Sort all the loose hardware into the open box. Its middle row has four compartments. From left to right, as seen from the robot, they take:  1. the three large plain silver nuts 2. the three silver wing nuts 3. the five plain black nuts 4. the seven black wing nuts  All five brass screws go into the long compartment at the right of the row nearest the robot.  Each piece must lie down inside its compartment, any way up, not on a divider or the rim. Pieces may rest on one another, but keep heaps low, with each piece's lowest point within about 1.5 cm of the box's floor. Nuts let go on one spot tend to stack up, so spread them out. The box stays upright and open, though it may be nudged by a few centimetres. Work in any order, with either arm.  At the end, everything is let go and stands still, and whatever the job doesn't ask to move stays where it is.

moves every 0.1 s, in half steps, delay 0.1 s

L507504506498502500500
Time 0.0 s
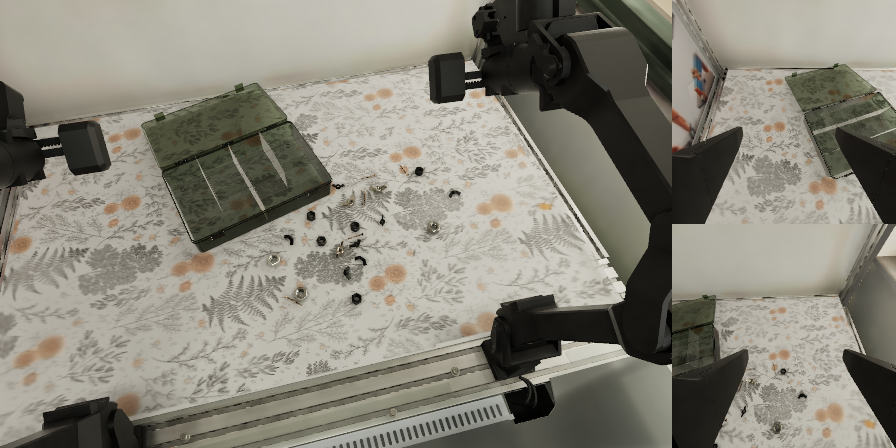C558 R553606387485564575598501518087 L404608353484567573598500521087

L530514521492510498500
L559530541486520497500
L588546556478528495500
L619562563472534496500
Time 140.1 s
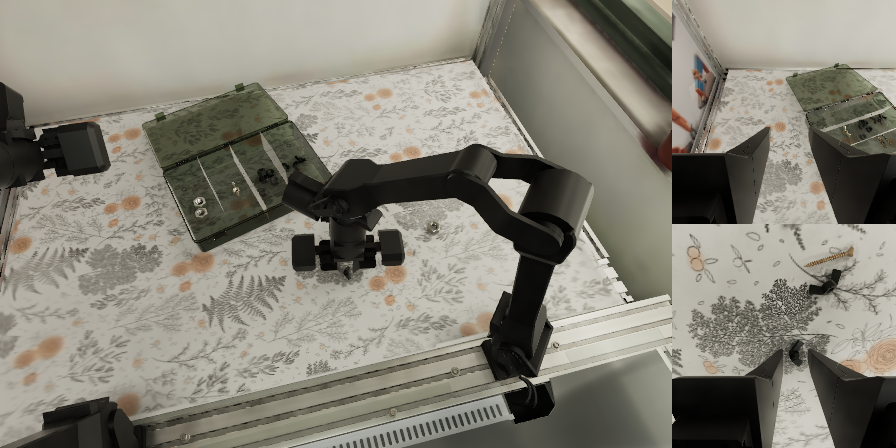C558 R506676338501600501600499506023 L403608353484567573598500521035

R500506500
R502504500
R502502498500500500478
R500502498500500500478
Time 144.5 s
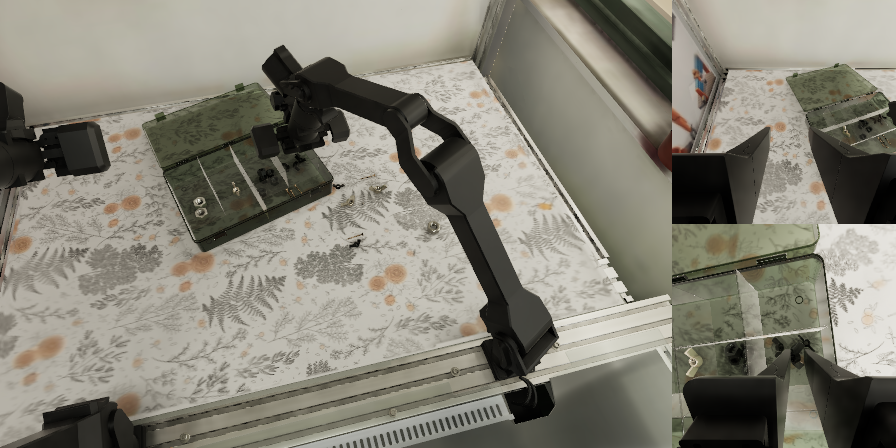C558 R480667403476593529592512538011 L403608353484567573598500521035

R500512500
R498506500
R498504500500500500514
R498496500502500502509
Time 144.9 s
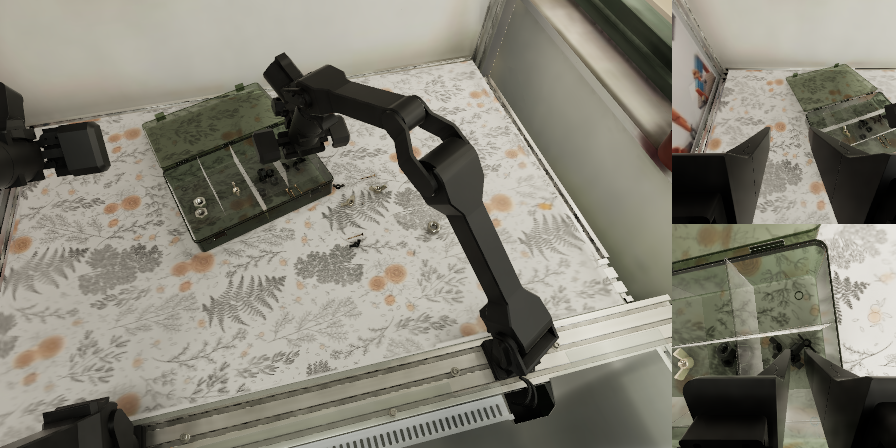C558 R480670403476593528592512538011 L403608353484567573598500521035

R500500500500500502508
R500500498500500500495
R498498500500500500506
hold
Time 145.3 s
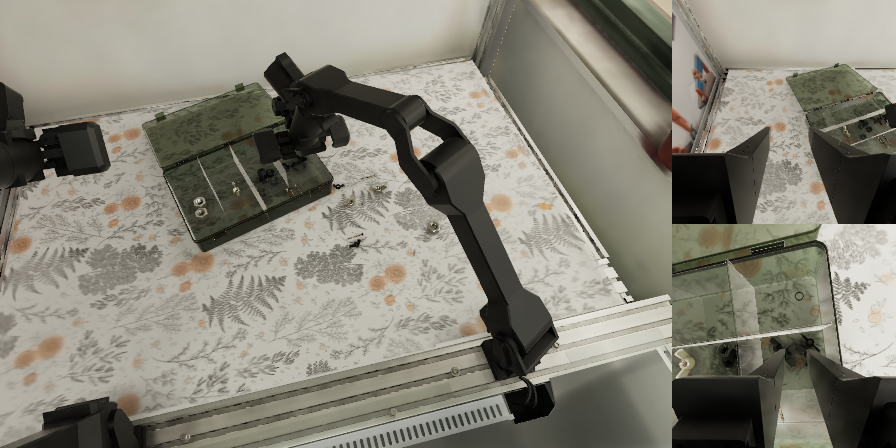C558 R480670403476593529592512538020 L403608353484567573598500521035

hold
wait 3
R500484498
R501470496
R502454490
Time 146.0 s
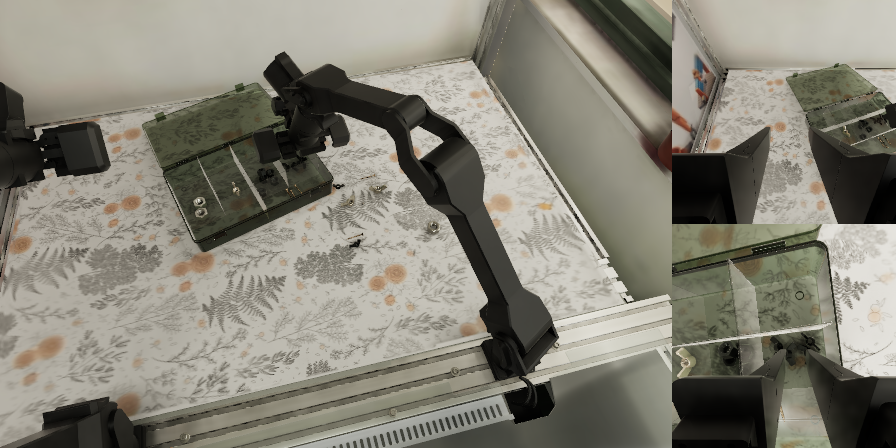C558 R480669403476593528592512538019 L403608353484567573598500521035

R502444482
R516454483498510502500
R535466489496520501500
R528484496496514501500
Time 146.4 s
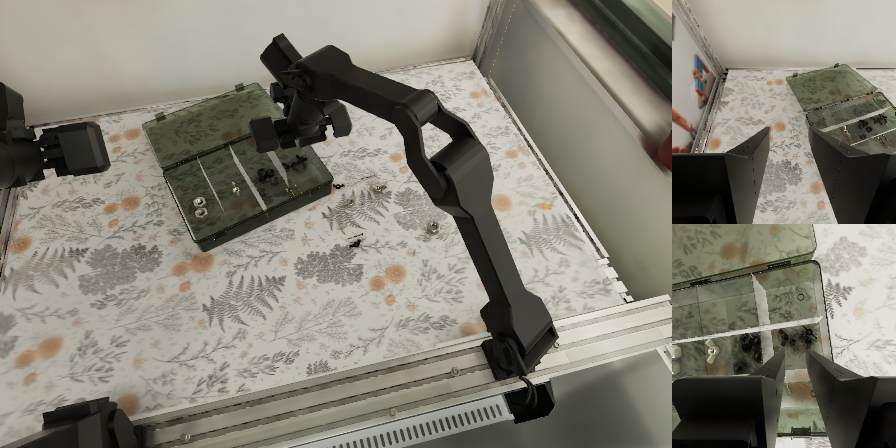C558 R481659400476593529593513535019 L403608353484567573598500521035

R511496498
hold
hold
hold
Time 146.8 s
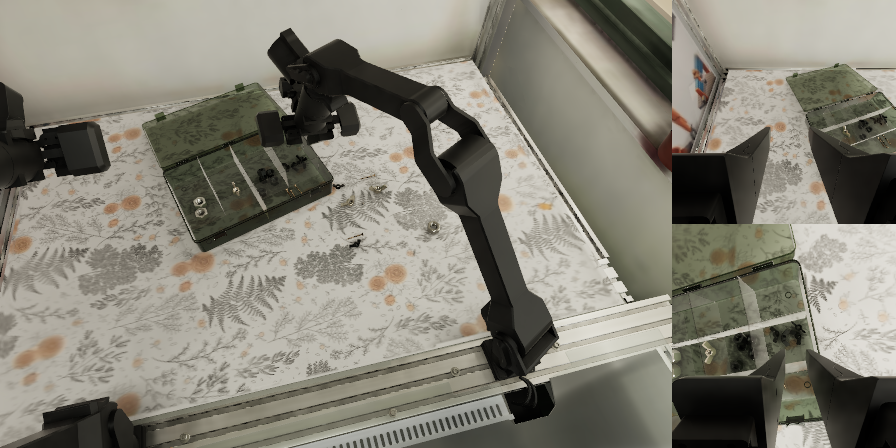C558 R484657400478593529595513530019 L403608353484567573598500521035

hold
R508502502498504500500
R533506507496516501500
R570514515487536501500
R604520519483552502500
R632522514479564502500
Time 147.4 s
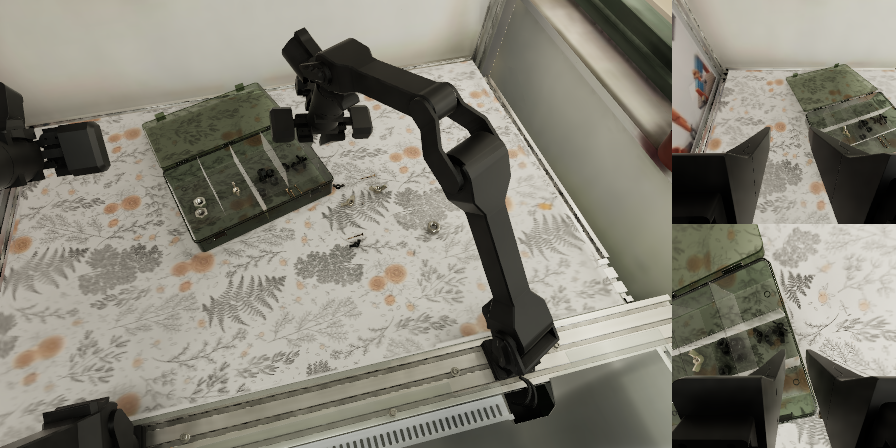C558 R493659402482595527598515514019 L403608353484567573598500521035

R651528504477574503500
R659528493477584503500
R663532476475588503500
R659530463475588503500
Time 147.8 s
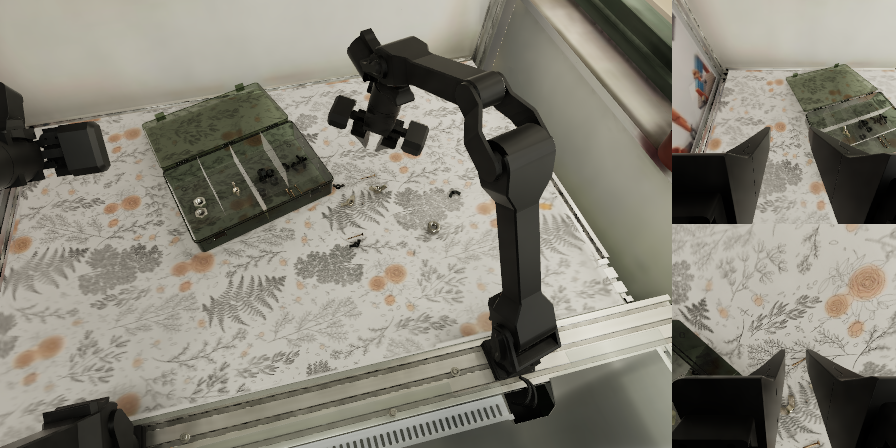C558 R523663402493598519590514460019 L403608353484567573598500521035

R648528450477586503500
R634526441479582502500
R612524438483572502500
R588520443485560501500
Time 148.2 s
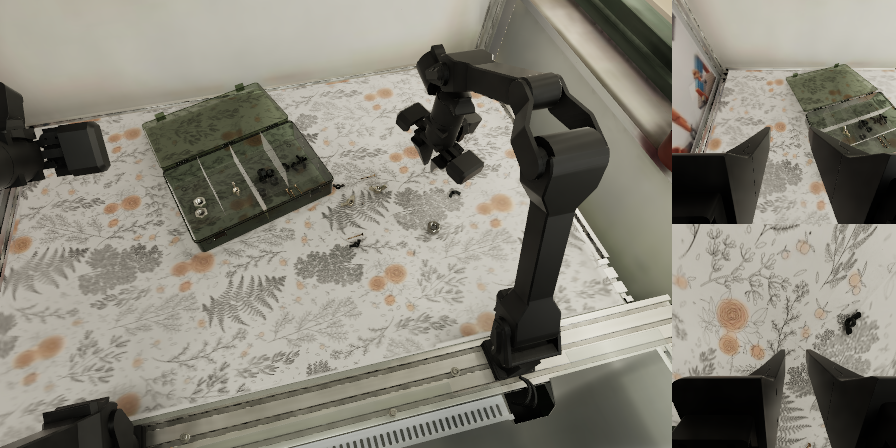C558 R551668392501600506552505415019 L403608353484567573598500521035

R563516454490546500500
R535508473494528501500
R513504486496512499500
hold
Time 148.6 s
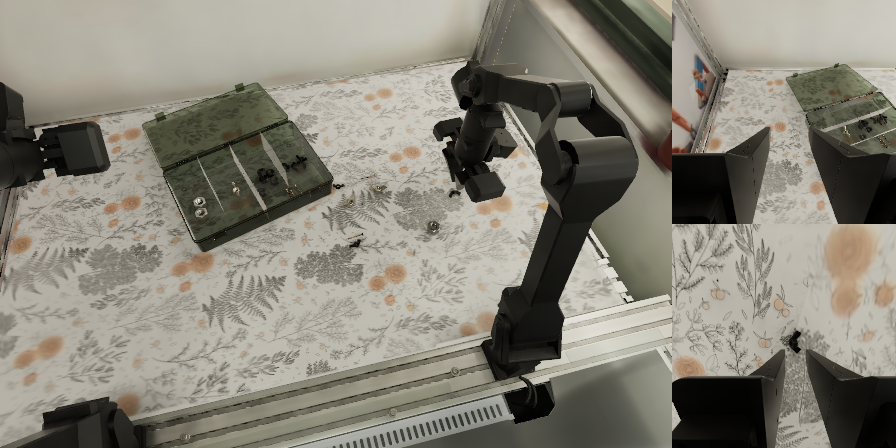C558 R562670384501600499527499404019 L403608353484567573598500521035

hold
hold
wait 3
R502512500
R504522501
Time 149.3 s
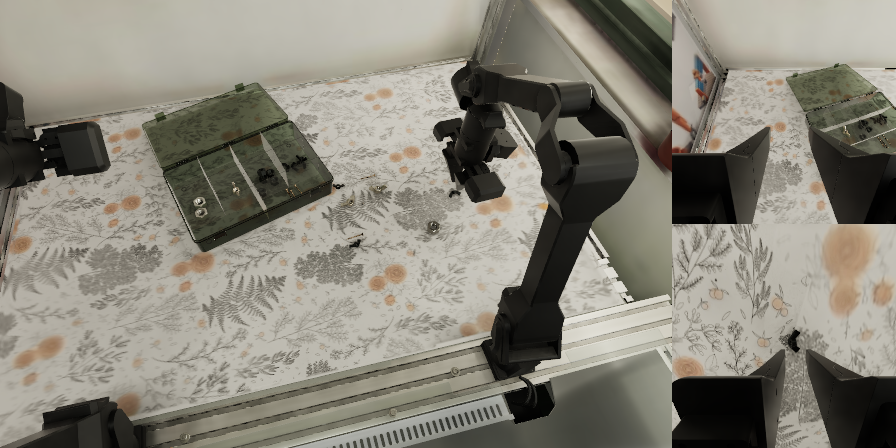C558 R562670384501600499526499404019 L403608353484567573598500521035

R502532498
R502532500
R502524500
R502516498
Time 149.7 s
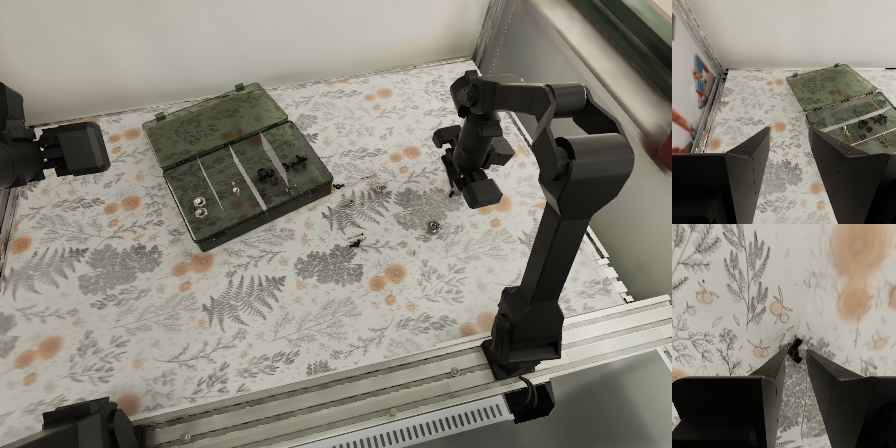C558 R562676384501600499526499403019 L403608353484567573598500521035

R500510498
R498506498
R498504500
R500502500500500500481
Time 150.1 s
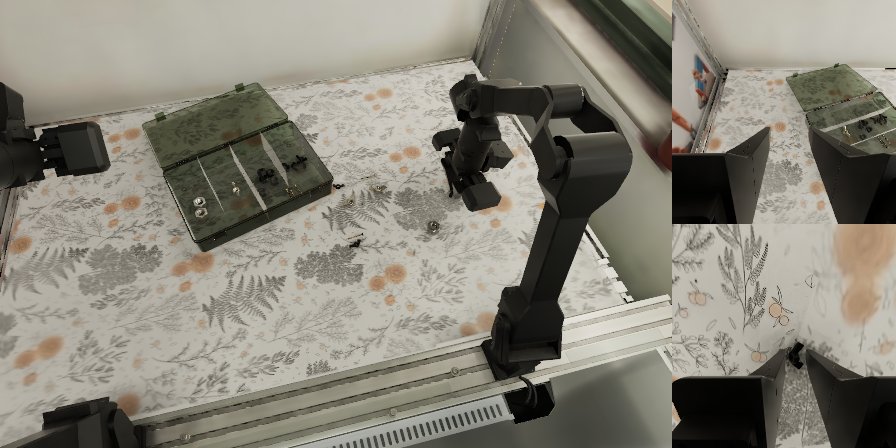C558 R563677384501600499526499403019 L403608353484567573598500521035

R502502498500500500481
R502502498500500500490
R498502498500498500491
R500500500500500500491
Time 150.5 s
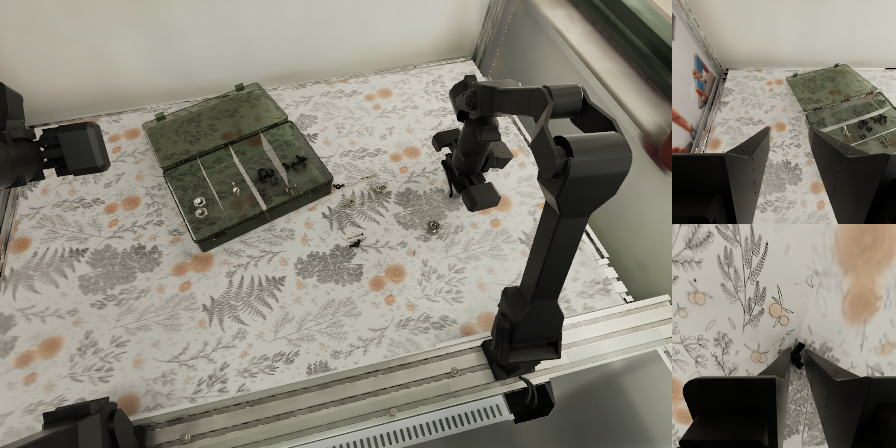C558 R563677384501600499526499403011 L403608353484567573598500521035

R500480498
R500456500
R483452504502498500491
R465462509503496503491
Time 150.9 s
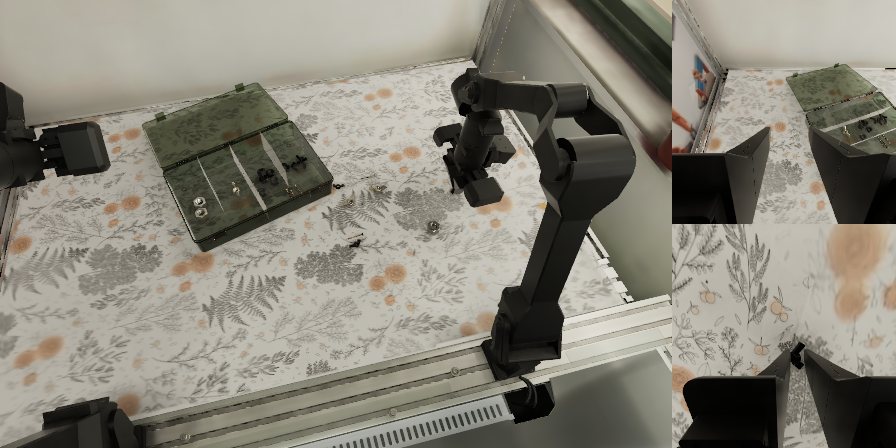C558 R562673384501600499526499404011 L403608353484567573598500521035

R474480507
R491494502
hold
hold
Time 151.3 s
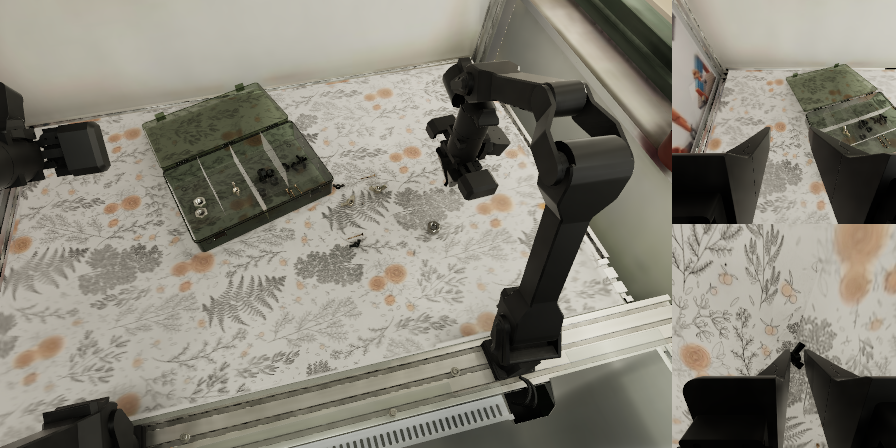C558 R558669385500600500528500404011 L403608353484567573598500521035

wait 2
R495498505
R477494520504496501491
R453488537508494502491
R425482553512490503491
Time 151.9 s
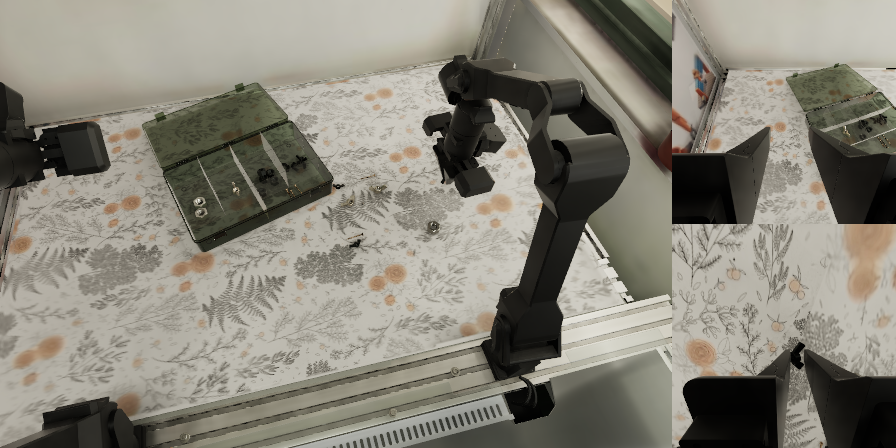C558 R555668388500600502529502404011 L403608353484567573598500521035

R402478565513490505491
R382476562513488507491
R363476558515486507491
R351478547514484509491
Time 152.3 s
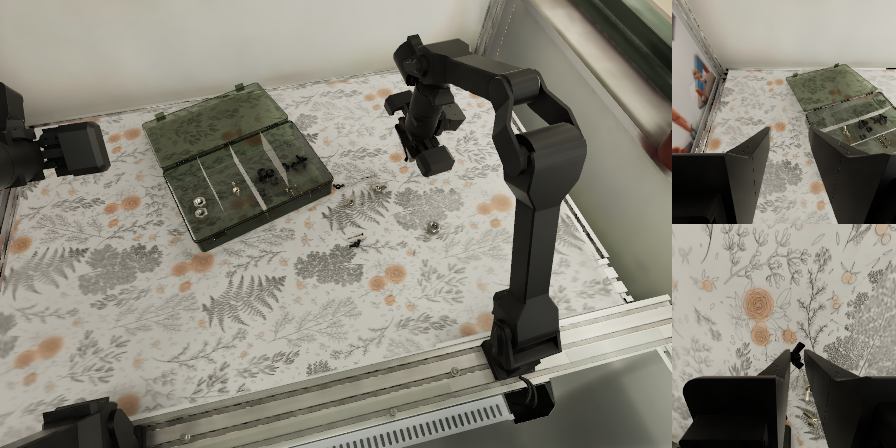C558 R535665400497599511536511408011 L403608353484567573598500521035

R343478534514484511491
R344480520512486511491
R350482504510486510491
R364484493510486510491
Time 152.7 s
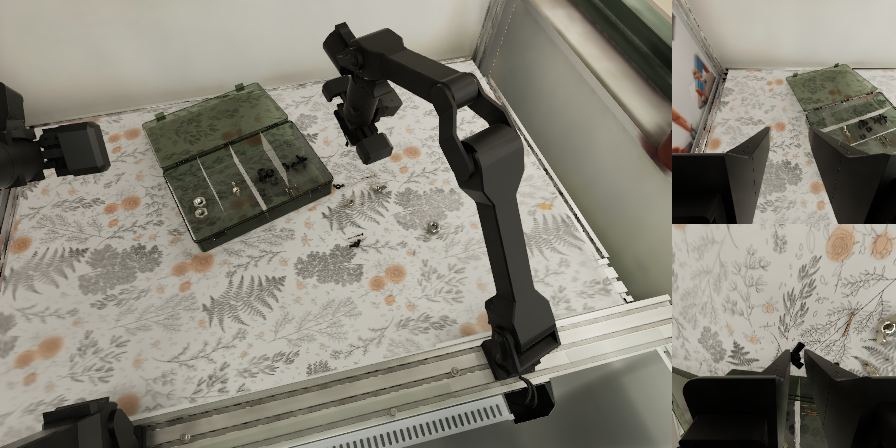C558 R504662407489597519545522413011 L403608353484567573598500521035

R386490488508488510491
R417494486505492507491
R451496489503496505491
R480498496
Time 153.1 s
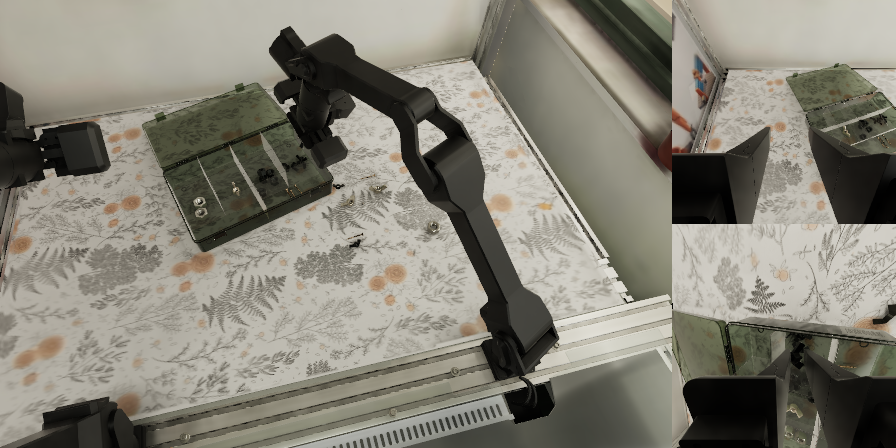C558 R483660404482596522550529418011 L403608353484567573598500521035

hold
hold
hold
hold
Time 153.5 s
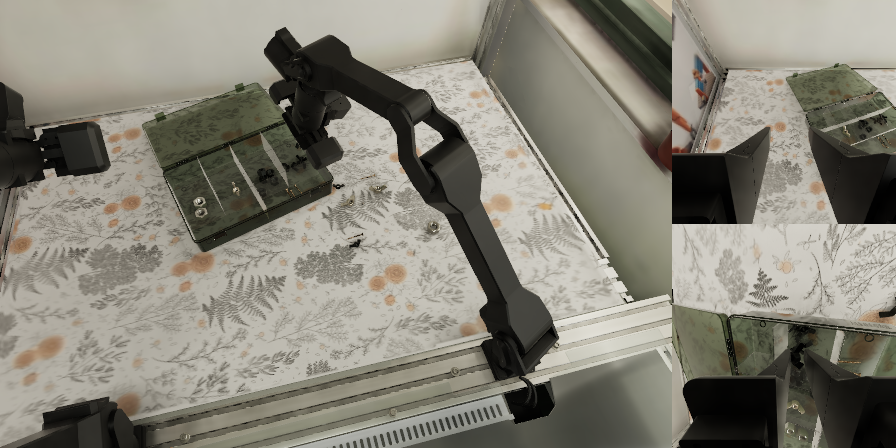C558 R482660404481595523550529418011 L403608353484567573598500521035

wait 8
R500512500
R500520500
R500528500
R500526500
R500528502
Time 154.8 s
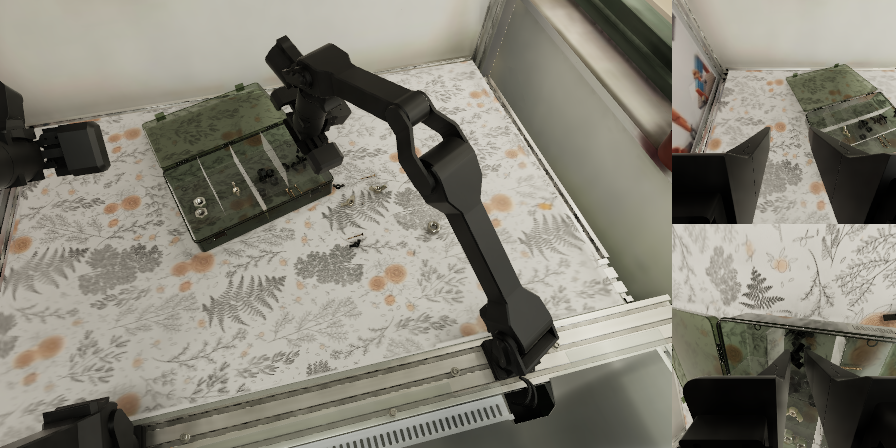C558 R482664404481596523550529418011 L403608353484567573598500521035

R500528500
R500522500
R500514500
R500506500
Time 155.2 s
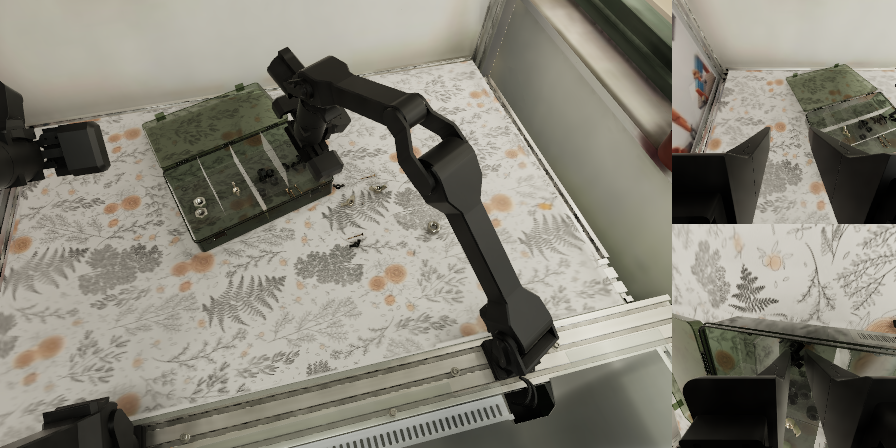C558 R482669404481596523550529418011 L403608353484567573598500521035

R500504500500500500514
R500502500500500500509
R500500500500500500508
R500500500500500500495
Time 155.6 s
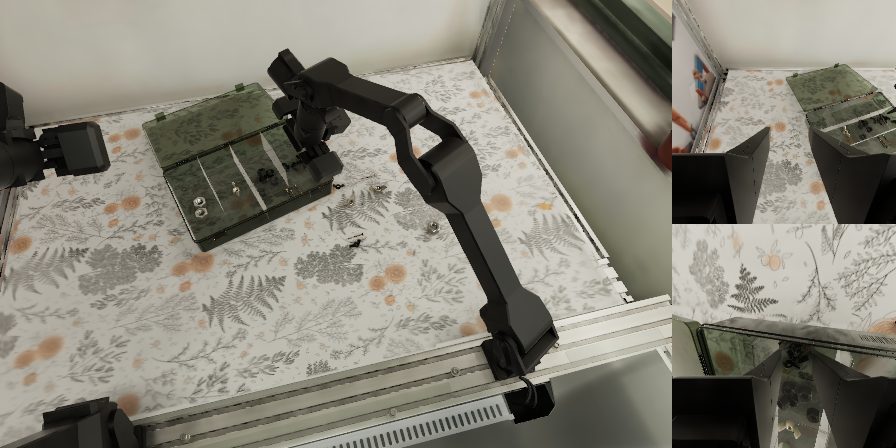C558 R482670404481596523550529418019 L403608353484567573598500521035

R500500500500500500506
hold
hold
hold
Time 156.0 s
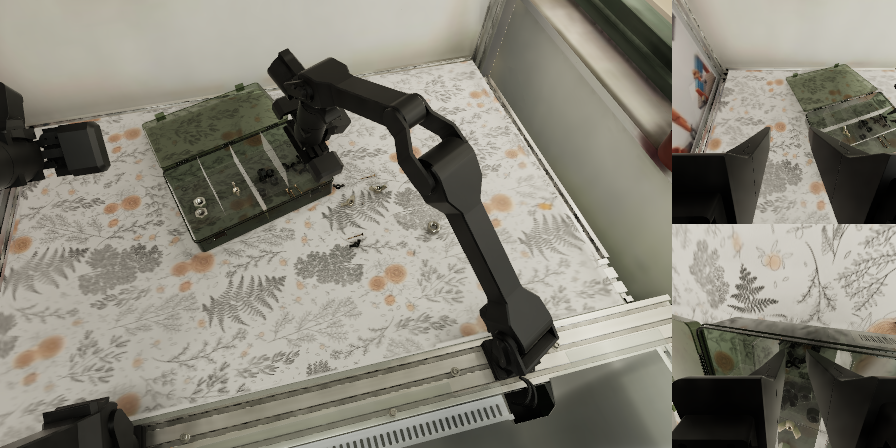C558 R482670404481596523550529418019 L403608353484567573598500521035

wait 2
R498486498
R498468498
R492454488
R488446481
R527442481493508496500
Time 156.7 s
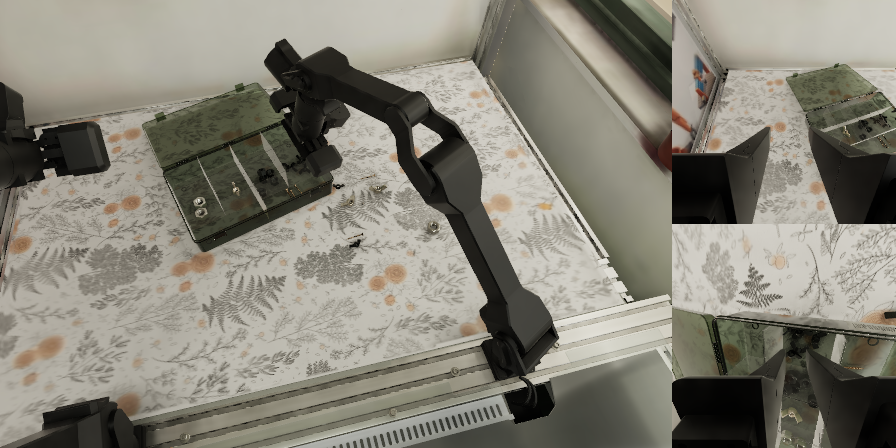C558 R481663403481596523550529418019 L403608353484567573598500521035

R567442484486516491500
R553466493489512494500
R517488498
R497502497
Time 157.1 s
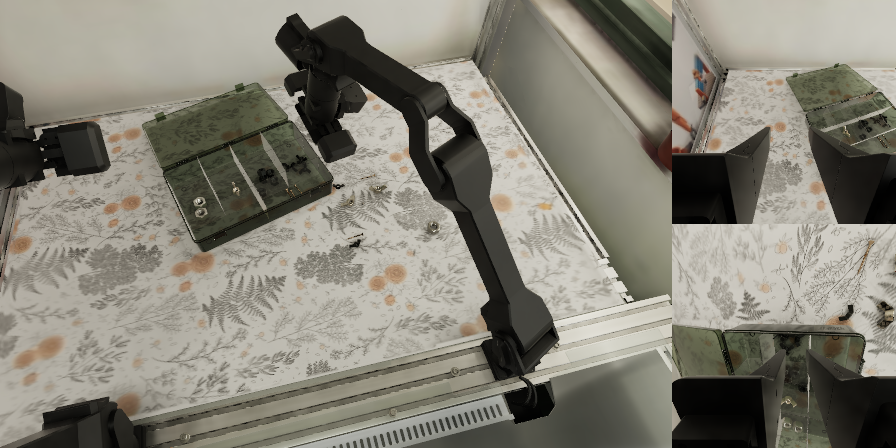C558 R490654401487597518544522413019 L403608353484567573598500521035

hold
hold
hold
hold
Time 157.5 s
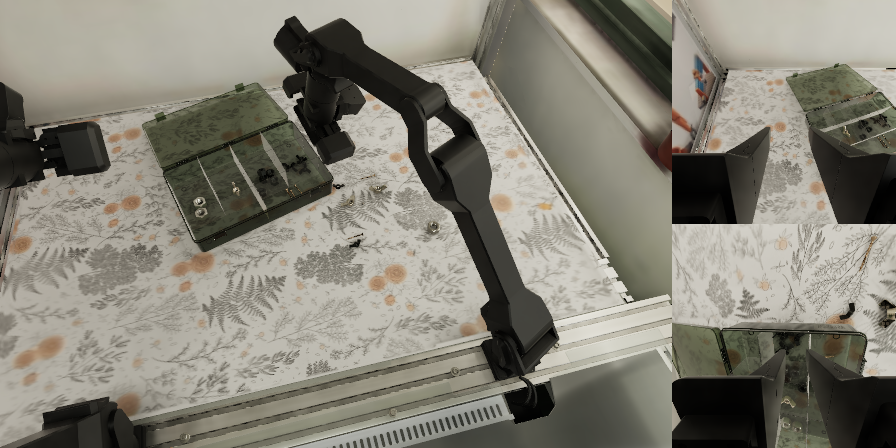C558 R489654400487597518544522413019 L403608353484567573598500521035

hold
R516510501497504497500
R559536502490512492500
R609566497479522485500
R636580484473530482500
R626574474475528482500
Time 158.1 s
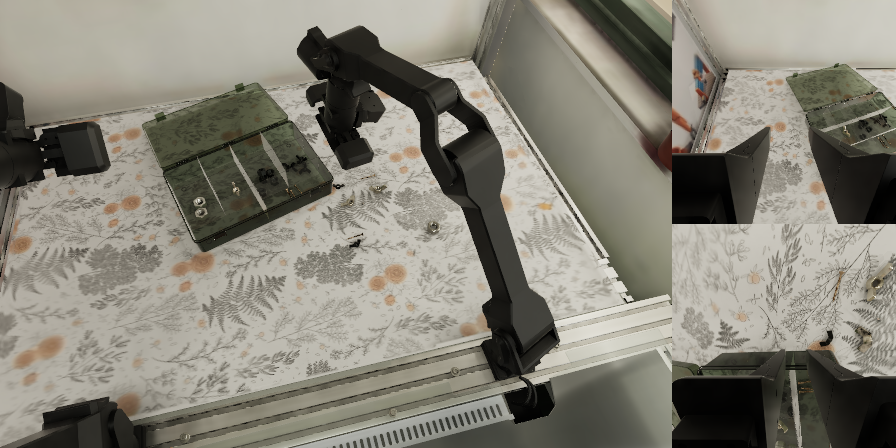C558 R504663400494599509537511408019 L403608353484567573598500521035

R585548477482518488500
R537520490493508496500
R507504497
hold
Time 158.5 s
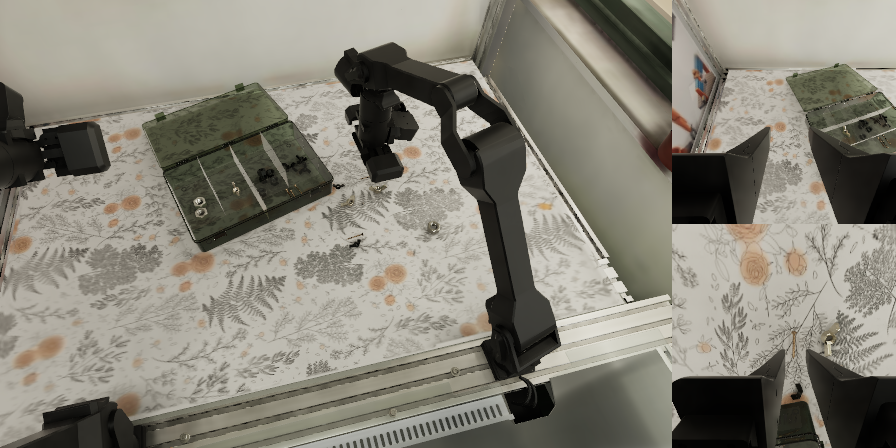C558 R518670396502600500526499403019 L403608353484567573598500521035

hold
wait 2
R500510498
R499524496
R498530500
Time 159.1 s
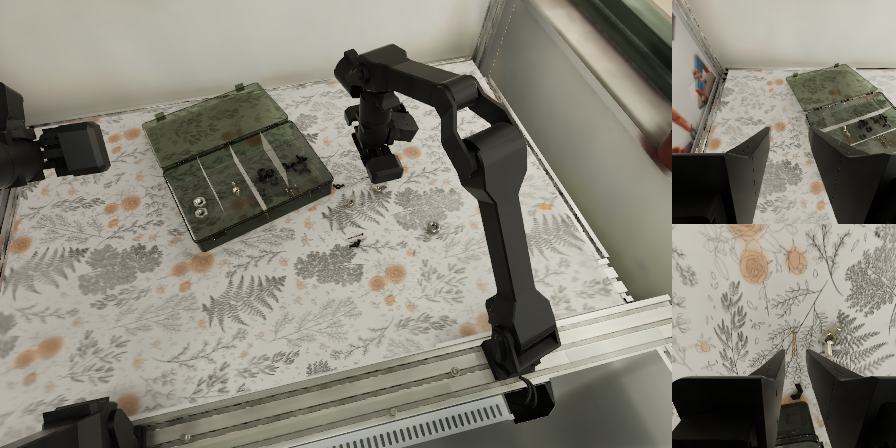C558 R518671396501600500526499404019 L403608353484567573598500521035

R500530500
R500522500
R500516500
R500510500
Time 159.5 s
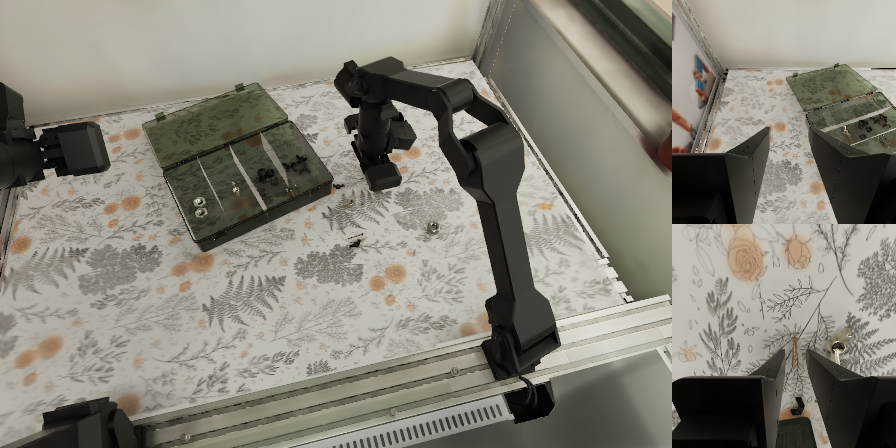C558 R518676396501600500527500404019 L403608353484567573598500521035

R502506500
R502506500
R500502500498500500481
R500502500498500500481
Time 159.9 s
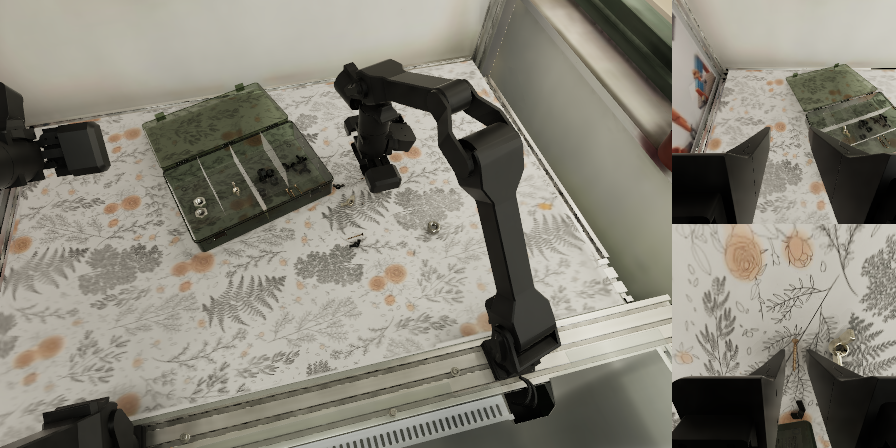C558 R518677396501600500526499404012 L403608353484567573598500521035

R500500500500500500495
hold
hold
hold
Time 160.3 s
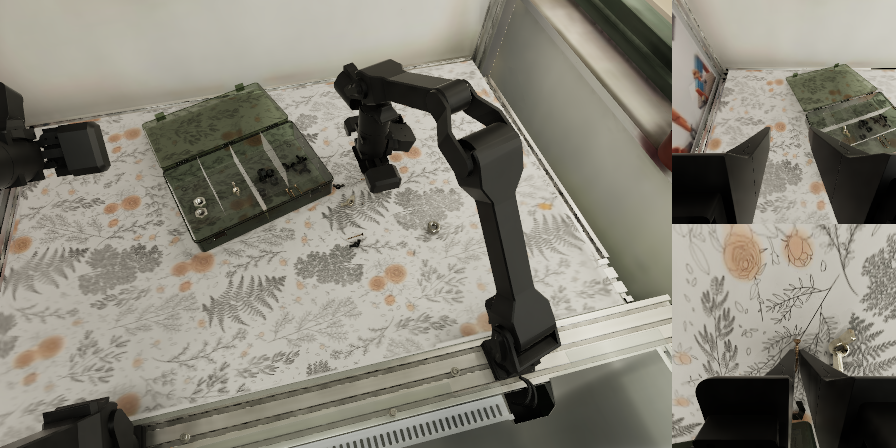C558 R518678396501600500526499404003 L403608353484567573598500521035

R500480500
R500456500
R466440488503496503498
R430438475505492505498
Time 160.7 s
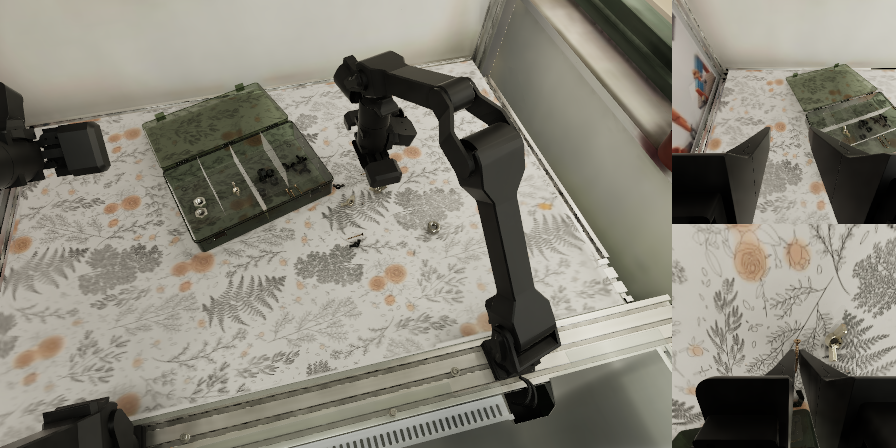C558 R517672396501600500527499404003 L403608353484567573598500521035

R411436468507488506498
R415436469507488506498
R453462482503494505498
R485488495
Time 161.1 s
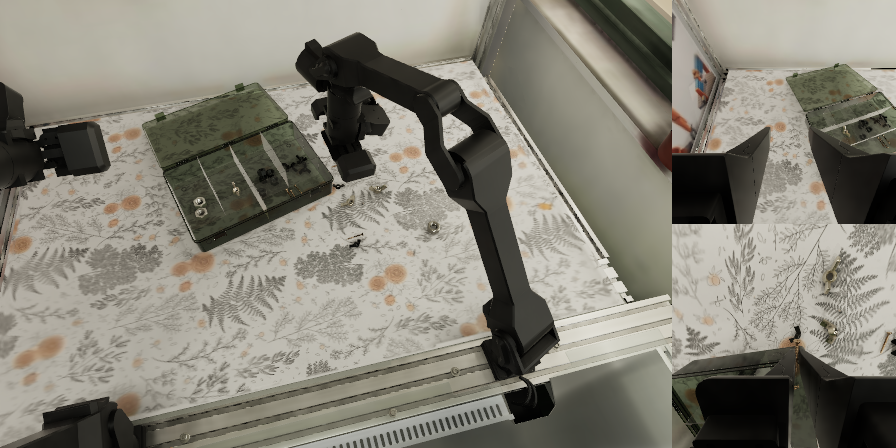C558 R501660390497600504534505406003 L403608353484567573598500521035

R503502503
hold
hold
hold
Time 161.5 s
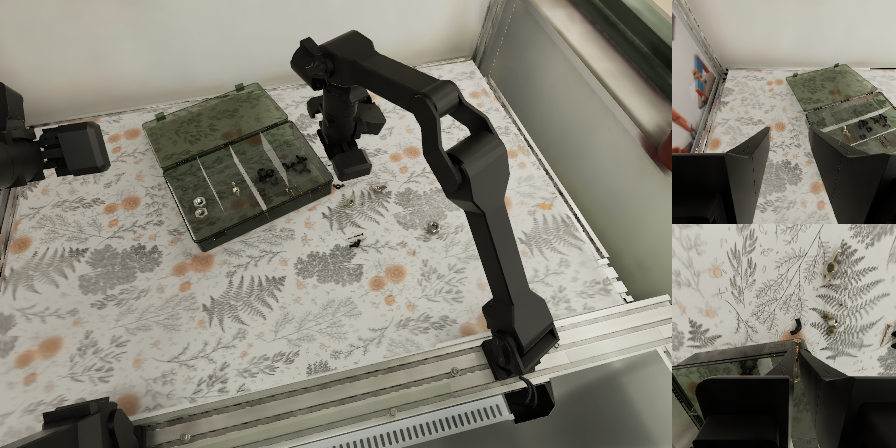C558 R500660390497600504534505406003 L403608353484567573598500521035

hold
R465500492504496501498
R381502472510486508498
R316502444515476514498
R339502439512480513498
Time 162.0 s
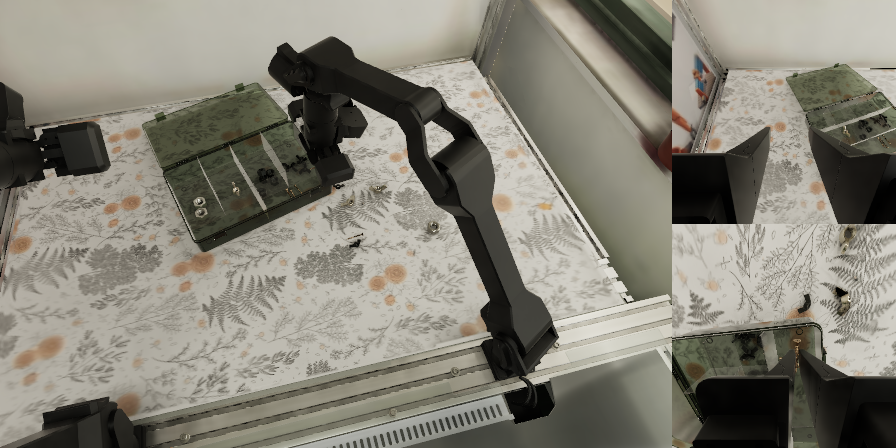C558 R486660387494599508539510409003 L403608353484567573598500521035

R425502467505490505498
R486500497
R503502505
R500500500
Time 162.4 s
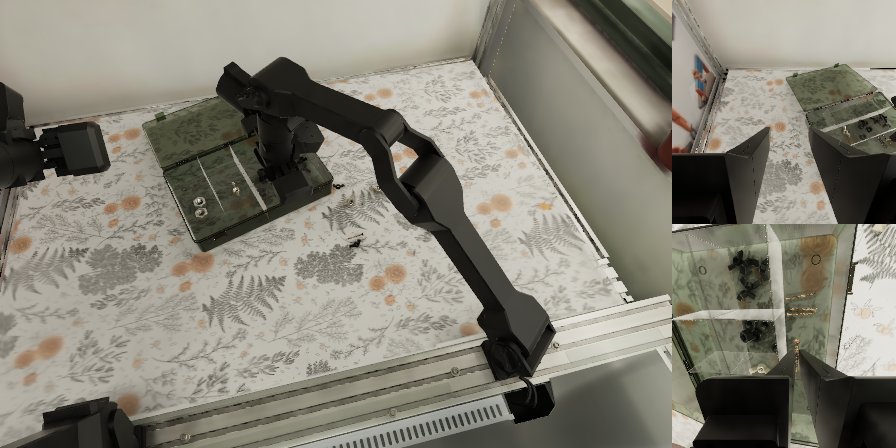C558 R471661381489599511544515412003 L403608353484567573598500521035

hold
hold
hold
hold
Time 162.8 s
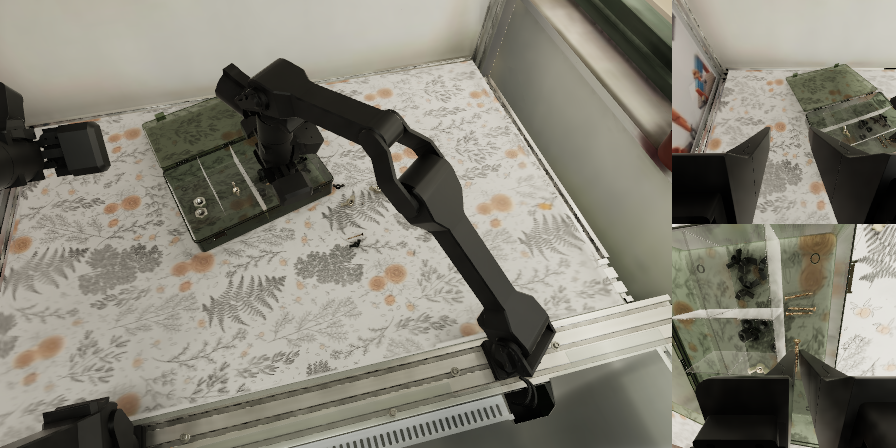C558 R471661381489599511545515412003 L403608353484567573598500521035

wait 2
R498510500
R498524498
R500522498
R498520500
R498520502
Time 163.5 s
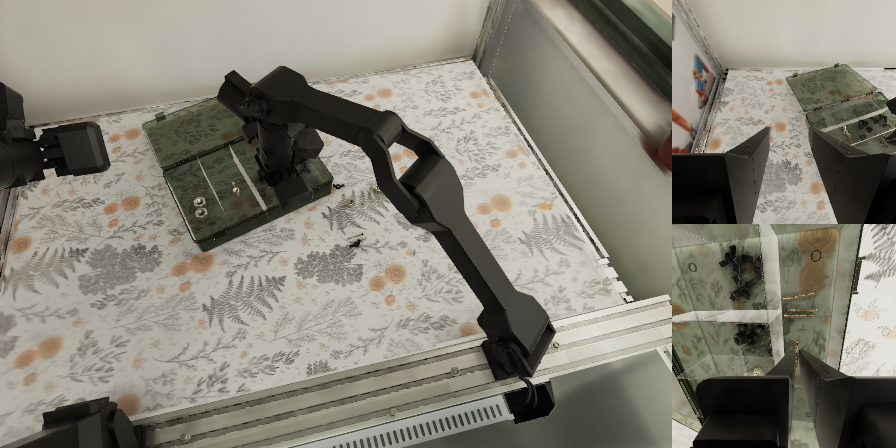C558 R471664381489599511545515412003 L403608353484567573598500521035

R498526500
R498530500
R500530502
R500530500
